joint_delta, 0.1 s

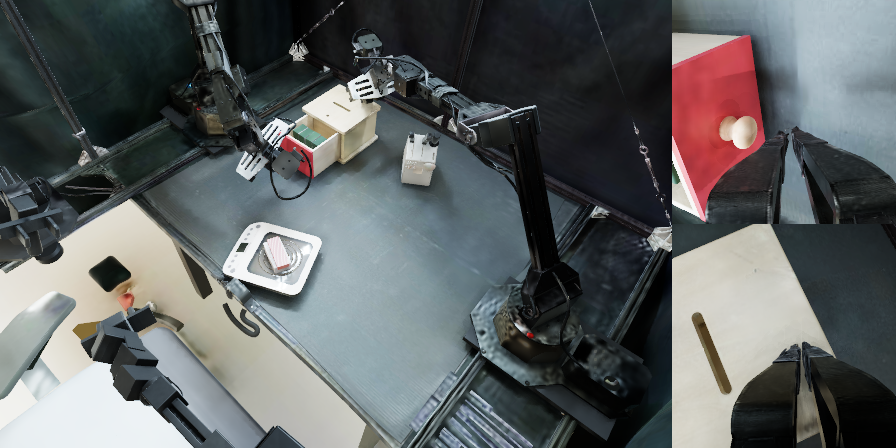R joints -22 41 -32 0 40 0, 251 162 121, 25 61 -76, 93 -37 1, 0. L joints -25 6 31 26 69 -39, -34 182 65, 47 2 -88, -88 0 -47, 0. Camera -522 -440 794, 47 42 -77, 68 -74 1

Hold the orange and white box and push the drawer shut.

R503507499499506502500 L503499501501500500500
